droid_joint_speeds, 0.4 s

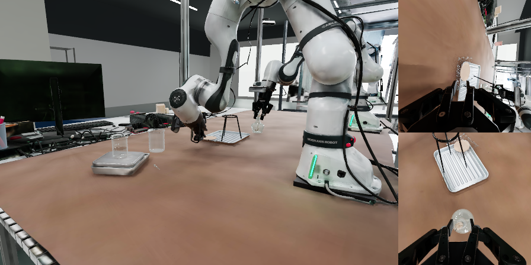R joints 53 26 -6 -118 31 161 -51, 452 -45 91, 11 33 -94, 95 -33 -1, 48. L joints 6 27 -1 -130 -86 124 63, 535 402 65, 25 -81 -53, 16 -50 85, 30. Camera -121 1322 310, 58 -78 -21, -80 -60 0

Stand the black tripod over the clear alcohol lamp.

[0.15, -0.24, -0.11, -0.02, -0.12, -0.11, 0.20, 0.45, 0.00, 0.00, 0.00, 0.00, 0.00, 0.00, 0.00, 0.66]
